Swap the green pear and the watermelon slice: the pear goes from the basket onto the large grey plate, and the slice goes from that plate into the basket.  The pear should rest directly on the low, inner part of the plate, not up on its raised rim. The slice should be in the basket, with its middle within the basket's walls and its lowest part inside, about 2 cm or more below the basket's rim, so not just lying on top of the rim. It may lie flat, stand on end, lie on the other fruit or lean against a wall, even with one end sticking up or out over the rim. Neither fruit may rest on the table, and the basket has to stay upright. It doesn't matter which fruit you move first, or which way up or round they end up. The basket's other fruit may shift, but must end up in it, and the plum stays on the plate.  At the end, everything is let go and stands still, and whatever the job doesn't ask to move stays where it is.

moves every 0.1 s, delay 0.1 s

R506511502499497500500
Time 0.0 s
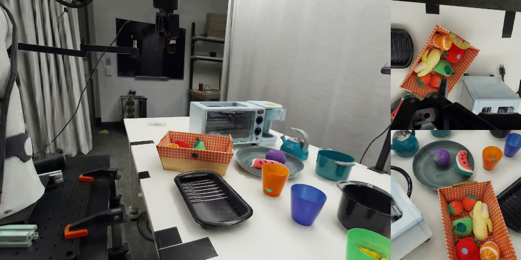C516 R479488421498597523457478588088e389405329

R512522504498494499500
R519534507497490499500
R523542508495488498500
R526545509495487498500
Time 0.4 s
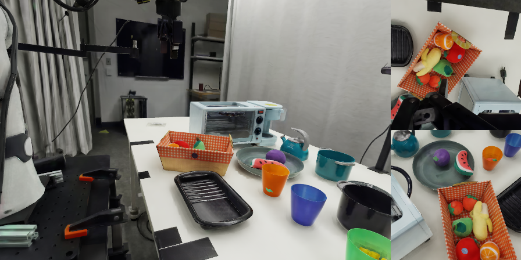C516 R481494422497598522452480586088e393405331

R520534508496490498500
R520532509496489498500
R522531510496488498500
R525534512495487497500
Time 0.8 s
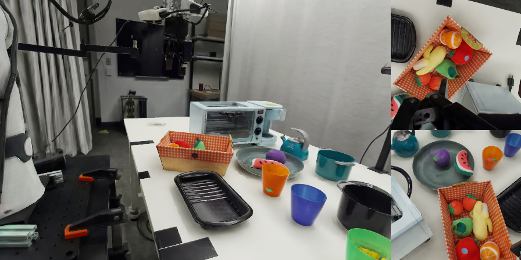C516 R486506423496598518444483581088e402403337

R522528512496489498500
R523531513496489498494
R525533513496488498494
R528537513496487498500
